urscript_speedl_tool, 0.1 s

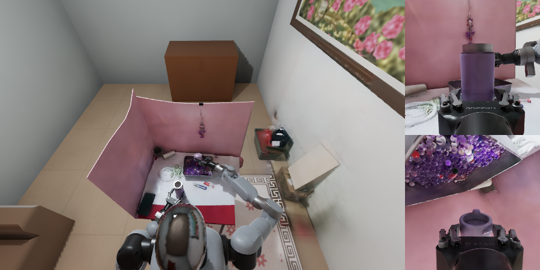R -47 1111 729, -81 12 58, -57 -42 -71, 64. L -173 1149 480, 45 0 89, 89 0 -45, 70. Camera 1251, -1 75 66, 100 1 0

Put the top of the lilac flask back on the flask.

speedl(in_tool([-0.157, 0.126, -0.016, -0.62, -0.26, -0.95]), a=5) # right
rq_move(195) # right
speedl(in_tool([0.002, -0.004, 0.001, 0.00, 0.00, 0.00]), a=5) # left
rq_move(182) # left
